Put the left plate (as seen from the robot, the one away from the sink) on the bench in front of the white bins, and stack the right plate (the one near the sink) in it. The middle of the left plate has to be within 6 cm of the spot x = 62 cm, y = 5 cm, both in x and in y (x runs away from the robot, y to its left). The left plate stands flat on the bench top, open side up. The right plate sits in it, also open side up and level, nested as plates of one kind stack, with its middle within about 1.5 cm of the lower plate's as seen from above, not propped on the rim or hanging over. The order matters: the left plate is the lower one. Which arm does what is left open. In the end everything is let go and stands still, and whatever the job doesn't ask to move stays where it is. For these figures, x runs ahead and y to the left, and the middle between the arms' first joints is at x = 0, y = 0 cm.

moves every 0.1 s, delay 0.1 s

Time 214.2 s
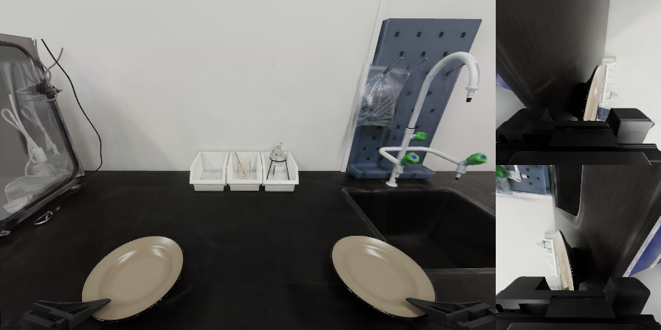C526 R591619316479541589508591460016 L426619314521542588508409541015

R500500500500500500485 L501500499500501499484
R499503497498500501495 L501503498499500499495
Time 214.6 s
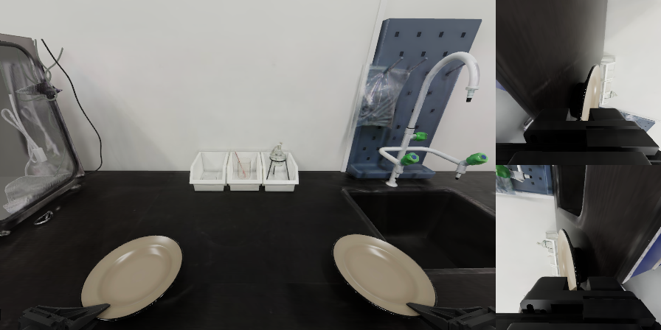C526 R591618317479540589509592461005 L426619315521541589510409540005

R499498498 L501498498
R499493498 L501494498500500498495
R499483498501500501495 L501485498502500498495
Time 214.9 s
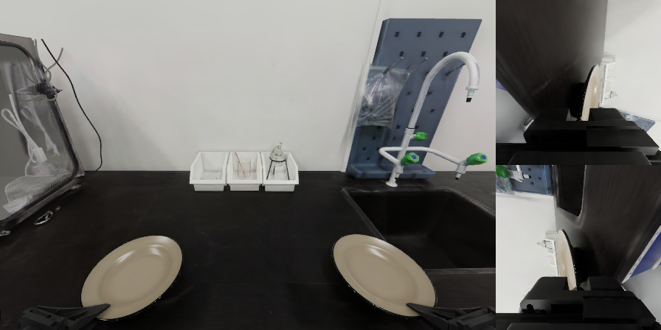C526 R591618317478541589508591460005 L426618314521542588509409540005

R500473499503500500495 L501478499503500498495
R501460501505500500495 L501467501505501498495
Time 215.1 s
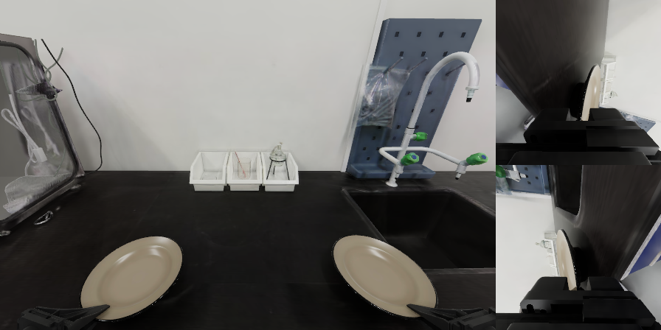C526 R591617315478543588507590458005 L427618313521543588508410542005

R502448504508500500495 L500456503507501499495
R503453506510499498495 L499458507509501500495
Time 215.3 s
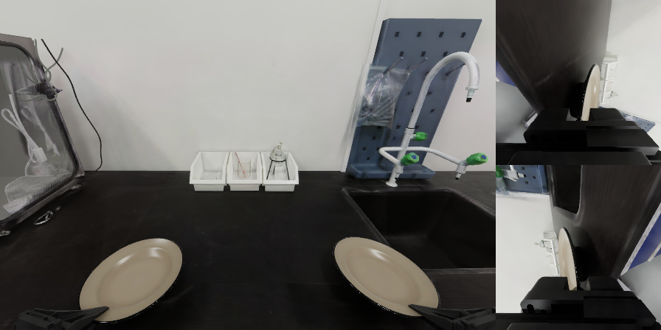C526 R590614314477545586504589455005 L427616312522544587507410544005

R504460509511499497495 L497465509510501501494
R503471507509499498495 L498476508507501500494
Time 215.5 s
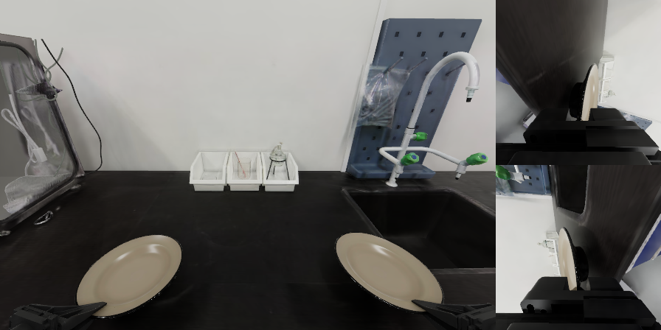C526 R591610315478542588506591458005 L427611313522541588508409541005

R501477504507498499495 L499482505505501499494
R501478504507498499495 L499482505505501499494
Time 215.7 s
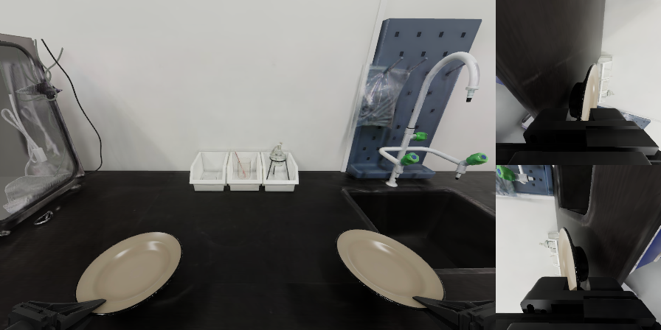C526 R591610315478542588505591458005 L427611313522541588508409541005

R501477505507498499495 L499482505505501500494
R501478504507498499495 L498483505505501500494
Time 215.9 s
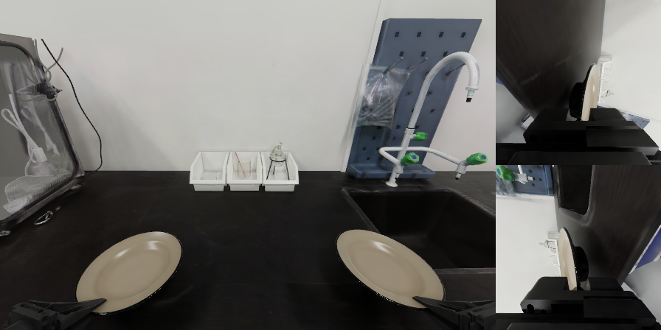C526 R591608316478541589506591459005 L427610313523540589507408539005

R501484503506499499495 L498488504504500500494
R500492501503499500495 L498495501
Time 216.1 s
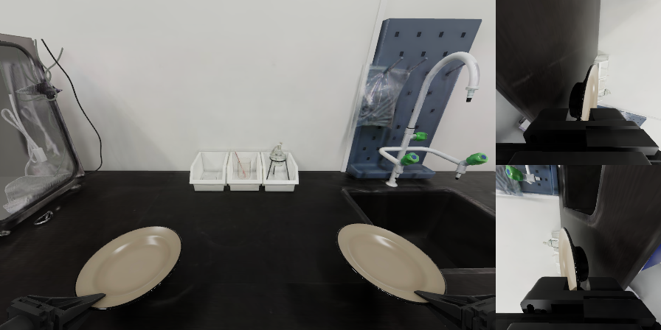C526 R591605316478538590507593463005 L427607314523538590508407537005

hold
hold
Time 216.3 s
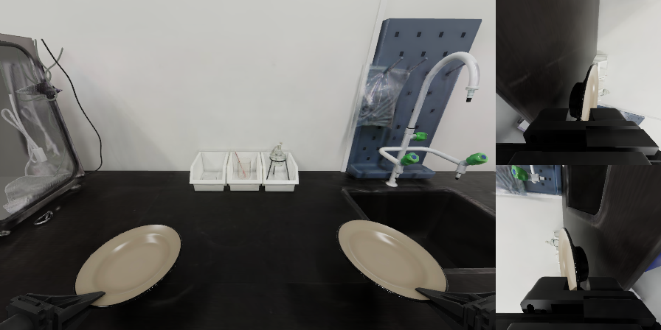C526 R591604316477537590507593464005 L427607314523538590507407537005

hold
hold
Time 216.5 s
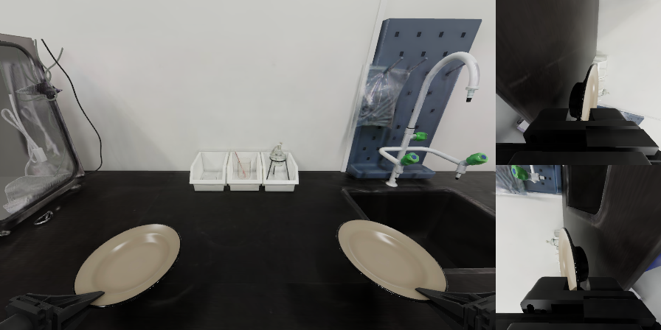C526 R591604316477537590507593464005 L427607314523537590507407536005

hold
hold
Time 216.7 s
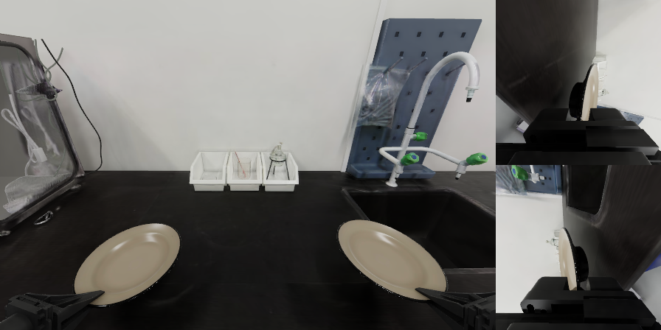C526 R591604316477537590507593464005 L427606314523537590507407536005

hold
L512501509500501501494
L522501519500502501494
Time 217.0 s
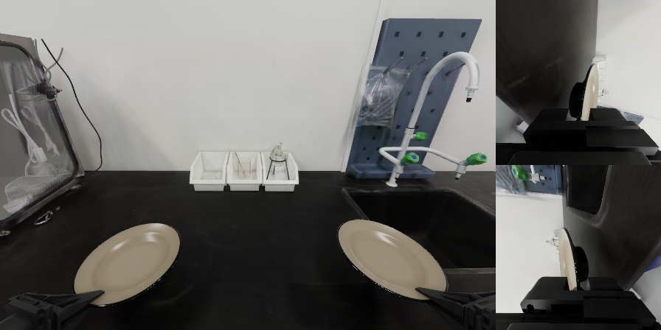C526 R591604316477537590507593464005 L427606315522536591508407535005

L530503527499502501494
L532506531497502500494
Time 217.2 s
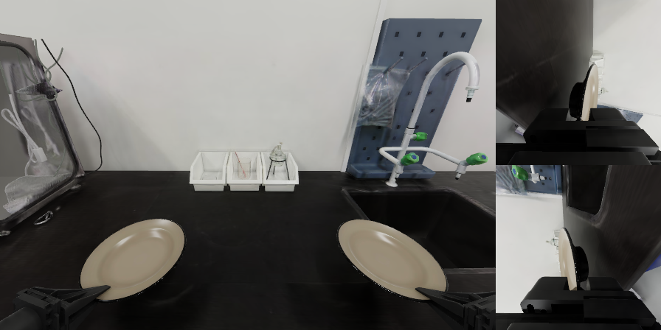C526 R591604316477537590507593464005 L432605318526534590510406533005

L527506532497500501494
L525504534497499501494
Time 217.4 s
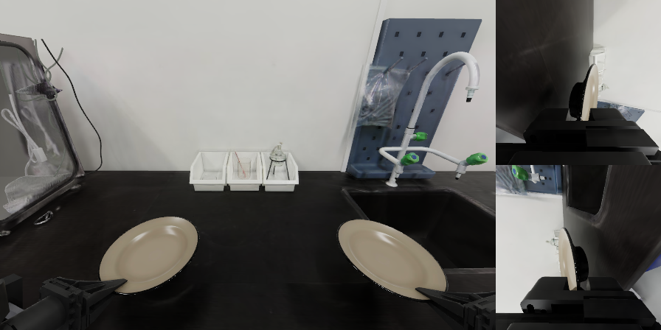C526 R591604316477537590507593464005 L438606322529535589511406534005

L526504535498498502494
L527504534498498502494
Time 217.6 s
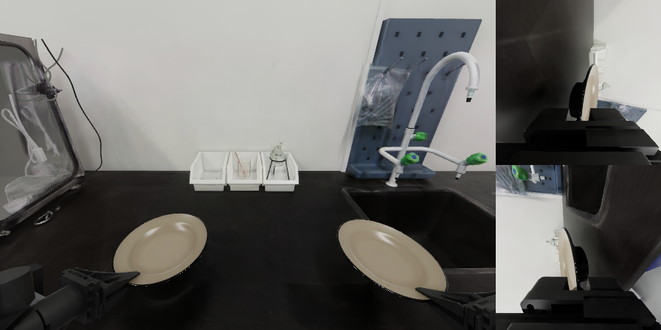C526 R591604316477537590507593464005 L443605327530536588512407534005

L528504534499499502494
L528505535
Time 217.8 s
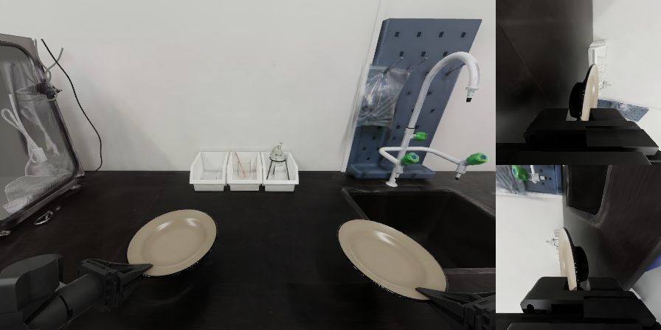C526 R591604316477537590507593464005 L448605332531536588513407534005

L527505535499499502494
L529505535498499502494
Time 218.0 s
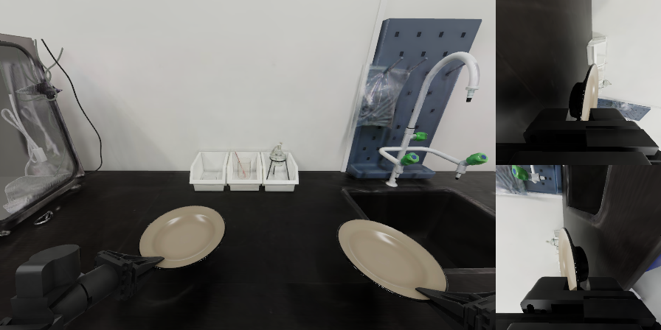C526 R591604316477537590507593464005 L453605337532536588514407533005

L530505535499499503494
L530506533499499503494
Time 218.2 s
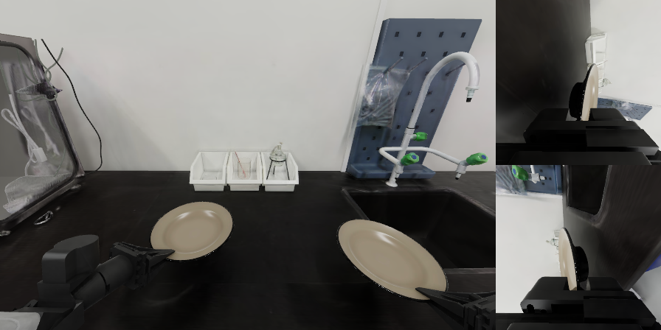C526 R591604316477537590507593464005 L458604342533535588516406532005

L531509532498500503494
L531510533497500503494
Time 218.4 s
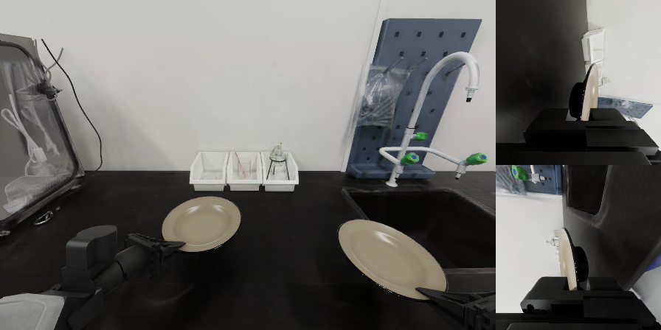C526 R591604316477537590507593464005 L463604347534535587517406531005

L531510532497500503494
L532513532498500503494
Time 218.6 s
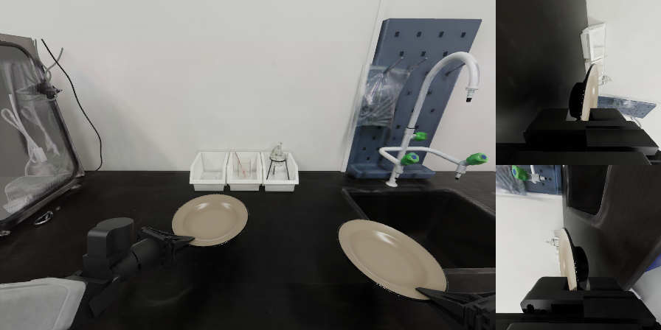C526 R591604317477537590507593464005 L468604352536536586518407531005

L531516530498499503494
L528519527498499502494
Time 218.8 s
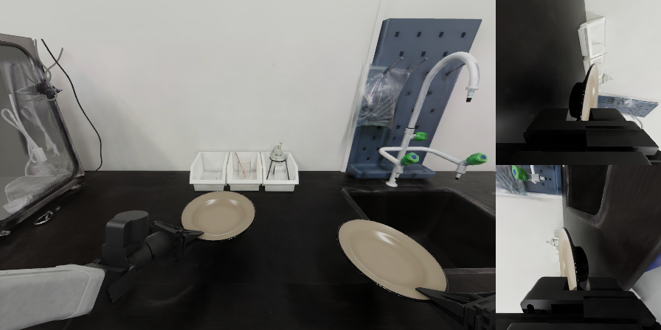C526 R591604317477537590507593464005 L473604357537535586519407530005

L522525520497498502494
L516527516497498502494
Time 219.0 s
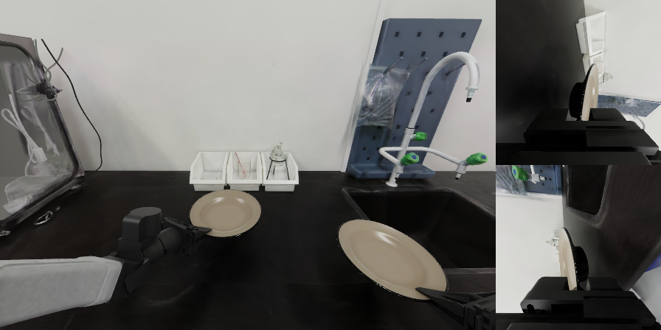C526 R591604317477537590507593464005 L476606360537536586520407530005

L512526513498497502494
L511522511499497502494
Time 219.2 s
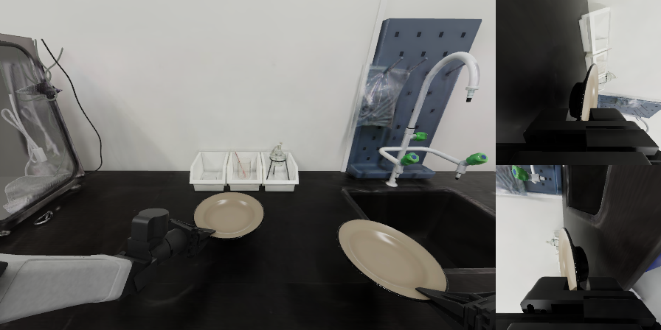C526 R591604317477537590507593464005 L477610361537538585520407532005

L509515509
L509513508
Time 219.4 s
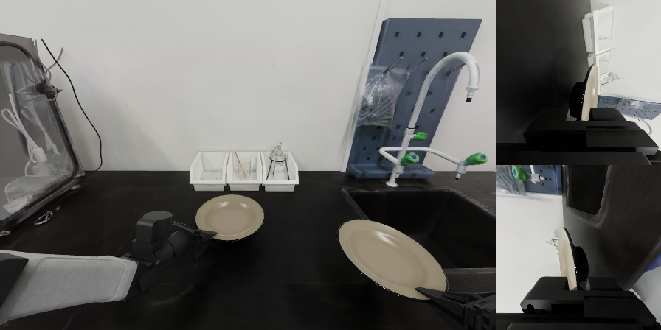C526 R591604317477537590507593464005 L478612362536538585520408533005

L508513507
L507515507
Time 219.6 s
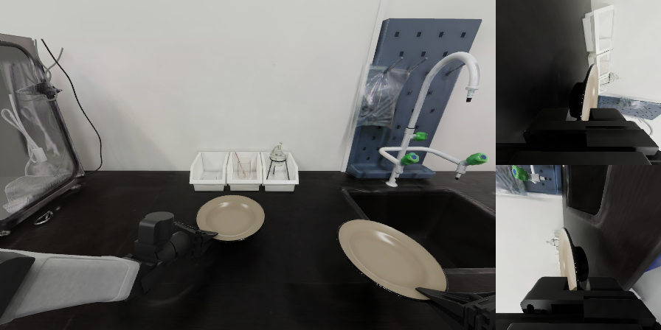C526 R591604317477537590507593464005 L478612362536537586520407532005

L508518506
L508519505
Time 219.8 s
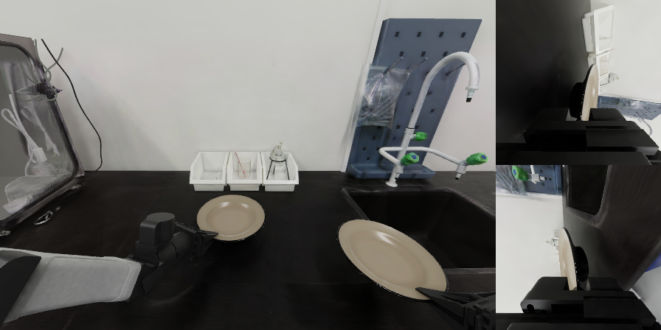C526 R591604317477537590507593464005 L479614363536537586520407532005

L508516505
L507512504
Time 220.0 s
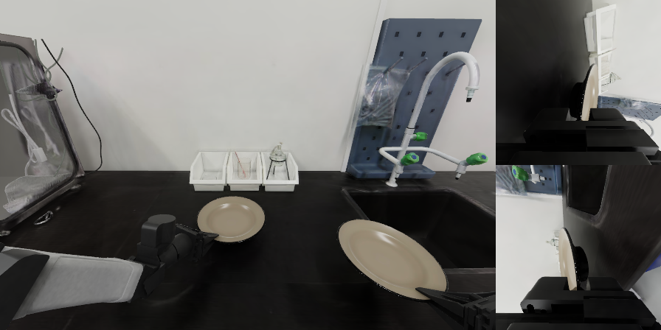C526 R591604317477537590507593464005 L479615363536538585520407532005

L507510504
L507509504
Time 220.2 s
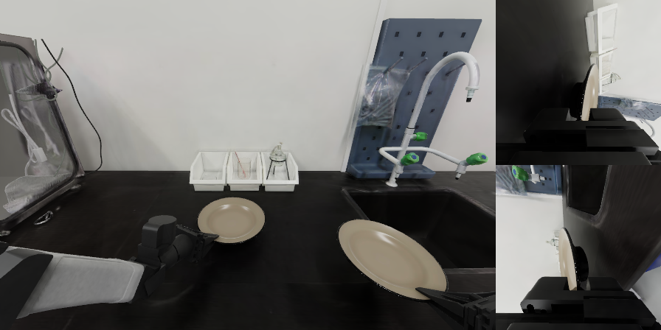C526 R591604317477537590507593464005 L479616363536538585520408532005

L507509504
L507509504
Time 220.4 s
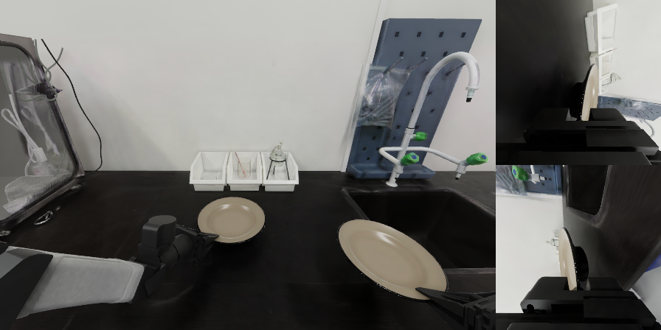C526 R591604317477537590507593464005 L479616363536537586520407532005

L505508502
L502505502
